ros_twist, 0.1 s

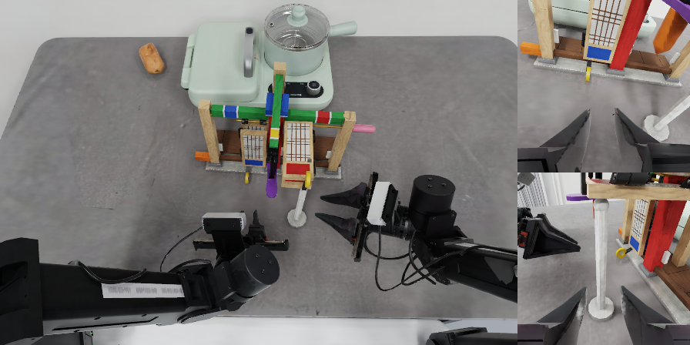R 266 -120 90, 31 91 -28, 95 -33 0, 34. L 253 24 70, 88 -16 -44, -7 -98 21, 21. Camera -2 -1 702, 49 1 -87, 1 -100 0

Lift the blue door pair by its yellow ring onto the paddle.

right_twist: {linear: {x: 0.001, y: 0.002, z: -0.004}, angular: {x: 0.00, y: 0.00, z: 0.00}}
right_gripper: {position: 0.034}
left_twist: {linear: {x: 0.163, y: 0.049, z: -0.080}, angular: {x: 0.49, y: -0.29, z: 0.16}}
left_gripper: {position: 0.022}
